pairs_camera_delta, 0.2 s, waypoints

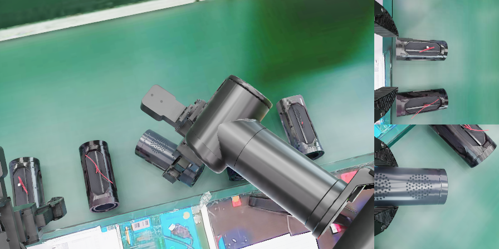R -19 80 986, -27 32 91, 53 -74 42, 59. L -278 152 826, -11 -1 99, 97 -22 11, 80. Camera 976, 0 -42 -91

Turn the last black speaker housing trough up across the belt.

R: position x=+0 y=+2 z=+2 rotation rx=-1.8 ry=+0.5 rz=+4.0 grip=-18 | L: position x=+0 y=+0 z=+0 rotation rx=+0.0 ry=+0.0 rz=+0.0 grip=+1
